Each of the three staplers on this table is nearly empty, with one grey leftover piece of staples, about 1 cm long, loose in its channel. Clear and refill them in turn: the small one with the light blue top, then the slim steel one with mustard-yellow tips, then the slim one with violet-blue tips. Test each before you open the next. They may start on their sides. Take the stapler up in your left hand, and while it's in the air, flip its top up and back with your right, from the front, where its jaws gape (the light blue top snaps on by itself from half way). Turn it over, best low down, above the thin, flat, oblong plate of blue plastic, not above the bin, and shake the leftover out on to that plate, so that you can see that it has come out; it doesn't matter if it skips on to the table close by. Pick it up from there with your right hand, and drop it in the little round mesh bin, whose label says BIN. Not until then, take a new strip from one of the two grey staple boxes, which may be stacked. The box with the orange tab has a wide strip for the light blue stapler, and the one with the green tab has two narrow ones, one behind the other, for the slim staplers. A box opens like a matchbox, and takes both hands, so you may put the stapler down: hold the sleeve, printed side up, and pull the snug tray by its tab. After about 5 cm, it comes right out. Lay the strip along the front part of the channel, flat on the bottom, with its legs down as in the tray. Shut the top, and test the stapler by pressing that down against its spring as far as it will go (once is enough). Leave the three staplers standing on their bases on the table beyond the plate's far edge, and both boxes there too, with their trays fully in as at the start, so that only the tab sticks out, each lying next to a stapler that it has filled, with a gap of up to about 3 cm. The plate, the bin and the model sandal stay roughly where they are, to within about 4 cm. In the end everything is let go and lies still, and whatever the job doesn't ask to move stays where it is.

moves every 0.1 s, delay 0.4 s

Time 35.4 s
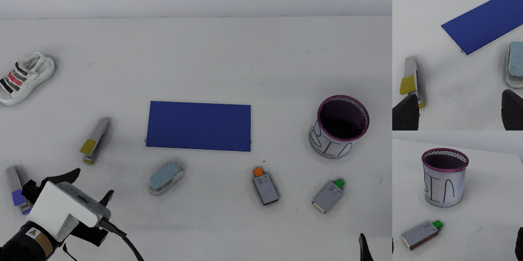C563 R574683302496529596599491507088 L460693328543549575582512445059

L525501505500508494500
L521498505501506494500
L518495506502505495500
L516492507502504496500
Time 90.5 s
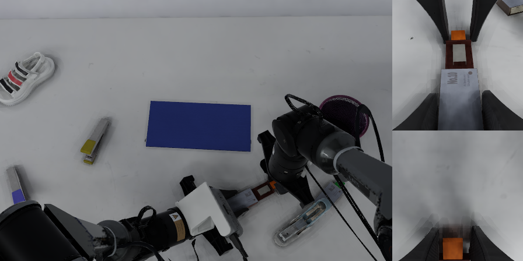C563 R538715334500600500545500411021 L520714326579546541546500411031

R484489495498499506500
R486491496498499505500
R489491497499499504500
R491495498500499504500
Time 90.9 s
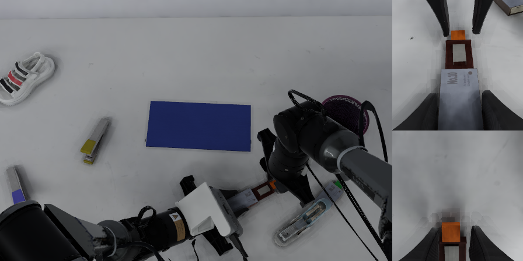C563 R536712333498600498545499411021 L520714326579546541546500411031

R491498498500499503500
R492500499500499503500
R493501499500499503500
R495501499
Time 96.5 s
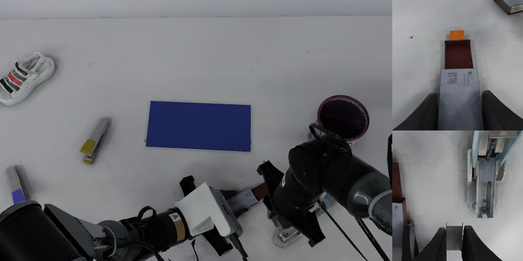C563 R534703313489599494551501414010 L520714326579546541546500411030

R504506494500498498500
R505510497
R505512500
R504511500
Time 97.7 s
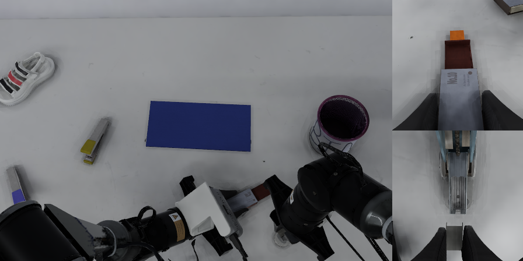C563 R536703308489599496553502415010 L520714326579546541546500411030

hold
hold
hold
R503503502
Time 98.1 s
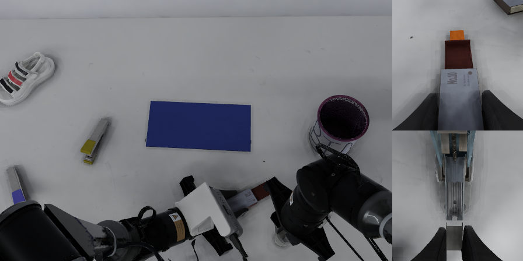C563 R537705308490599495554501416010 L520714326579546541546500411030

R506506504
R506506504
R506506505
R505505505499500500500
R505505505
R504504503
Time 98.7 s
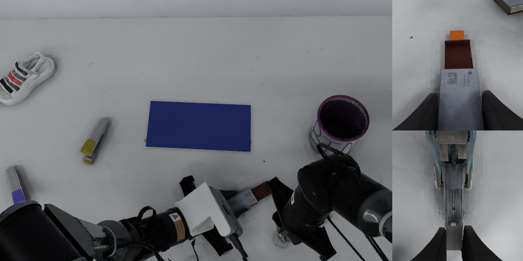C563 R538706309491599495555500416010 L520714326579546541546500411030

R502501503
hold
R500501500
R499503500
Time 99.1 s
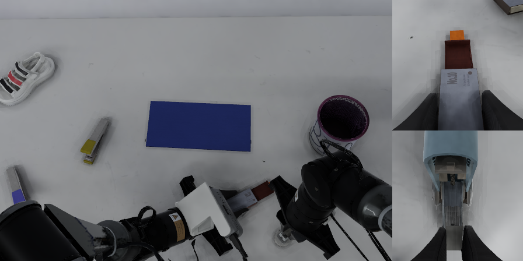C563 R540708310491599494555499417010 L520714326579546541546500411030

R499504500
R499505500
R499503500
hold
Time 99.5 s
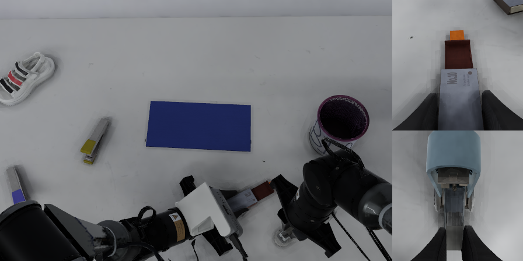C563 R541708311491599494555500417010 L520714326579546541546500411030

hold
hold
hold
hold
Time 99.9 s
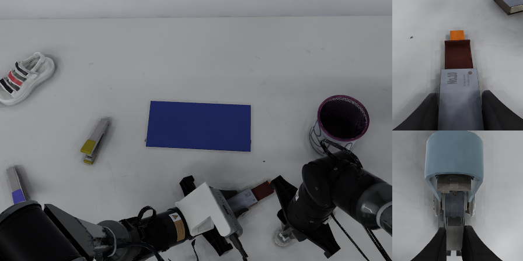C563 R541710311492599494556500417010 L520714326579546541546500411030

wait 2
R499500498
R498500498
R498500498
R497499497
R497499497
R497500498
R498500498500500500514
R498499498500500500507
R499500498
R500500496
R500500496
R500500497
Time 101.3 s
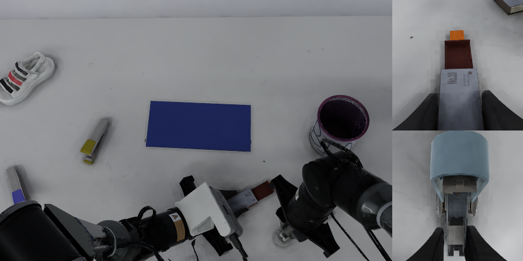C563 R540710311491599495555501416017 L520714326579546541546500411030

R500500497
R501500498
R501500498
R499494498
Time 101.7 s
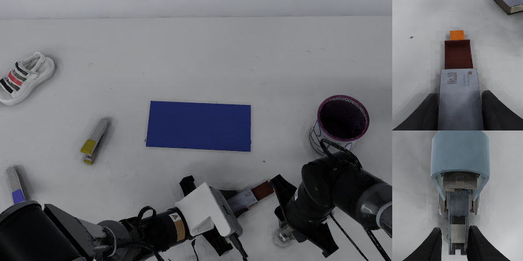C563 R540710311491599495555501416017 L520714326579546541546500411030

R498488497
R496483498
R495479502
R495482507503501501500
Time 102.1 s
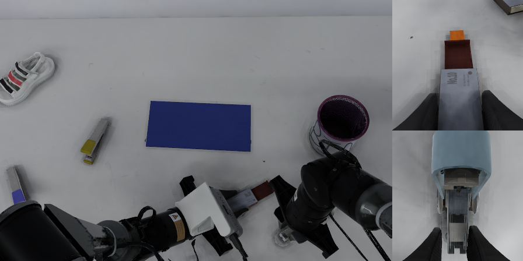C563 R540710311491599494555500416017 L520714326579546541546500411030

R496487508504501501500
R497492509504500501500
R498493510504500501500
R499493510504500501500
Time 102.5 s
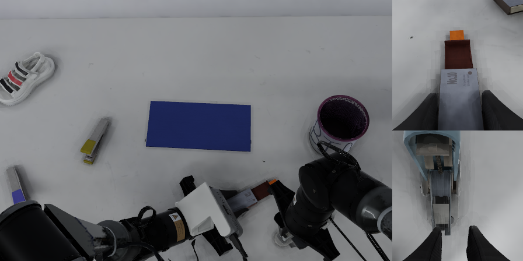C563 R539707307492599490555496417017 L520714326579546541546500411030

R499493510504500501500
R499495508504500501500
R499497505
R500498504
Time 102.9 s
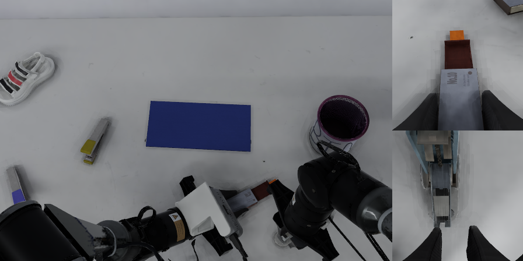C563 R539706307492599490554496416017 L520714326579546541546500411030

R499499503
R499500502
hold
hold
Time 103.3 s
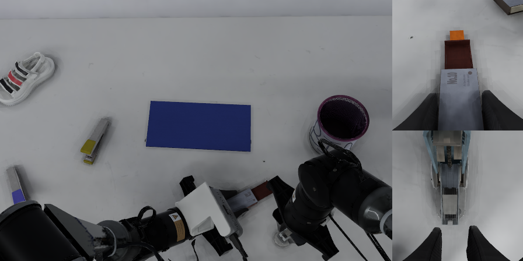C563 R538704308492599493555498416017 L520714326579546541546500411030

hold
hold
hold
hold
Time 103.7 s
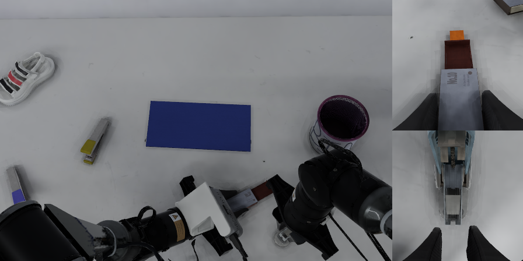C563 R538704309492599494555499416017 L520714326579546541546500411030

R504505503499499500495
R508510506499499500495
R512514508499499500494
R513517507499500500495
R510516503498500500495
R506513500498500500495
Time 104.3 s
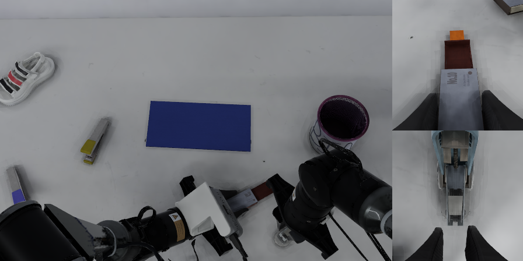C563 R538704310491599494555500416014 L520714326579546541546500411030

R502511498498500500495
R501511497
R501510496
R501508496
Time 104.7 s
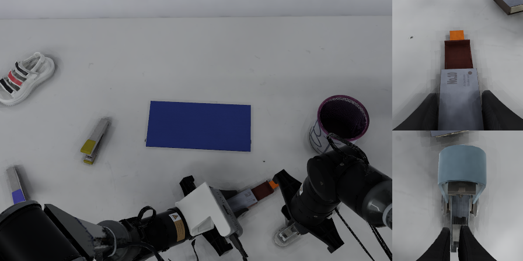C563 R542707313491600496555501417003 L520714326579546541546500411030

R500506495497500500506
R499505495
R498505494
R497504494
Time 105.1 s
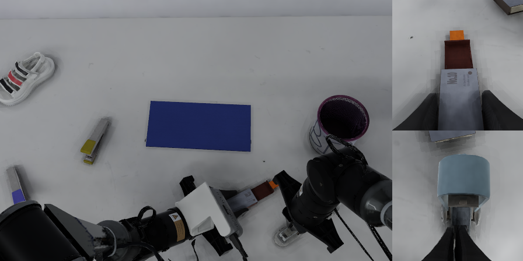C563 R542709313491600496555502417000 L520714326579546541546500411030

R497504494
R497504494
R498504494
R499503495
R496497493
R493491491
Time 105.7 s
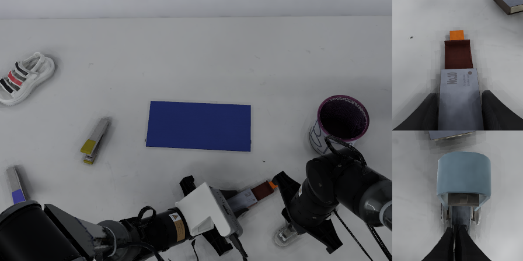C563 R541709313491600496556501417000 L520714326579546541546500411030

R491485490
R491480491
R493485494
R497491496
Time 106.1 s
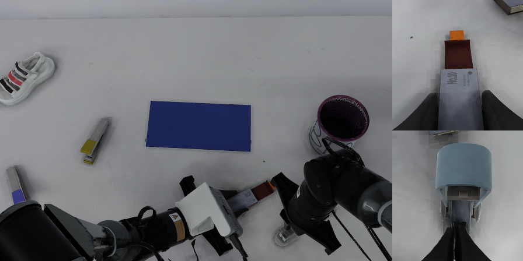C563 R541709312491599495556501417000 L520714326579546541546500411030

R499495498
R499496499
R499496499
R499497499
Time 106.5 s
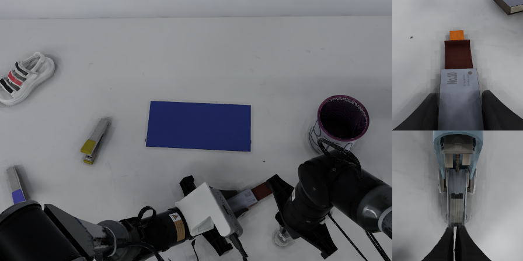C563 R538705310491599494555500417000 L520714326579546541546500411030

R500498499
hold
hold
hold
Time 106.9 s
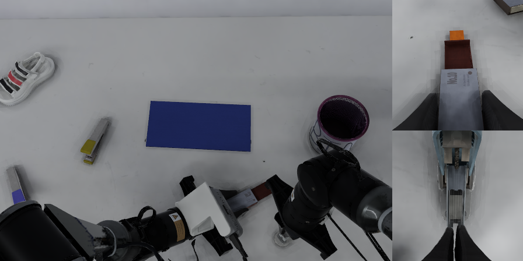C563 R538705309491599494555499417000 L520714326579546541546500411030

hold
R499500515501502499539
R499499530502504497539
R500501532502504497527
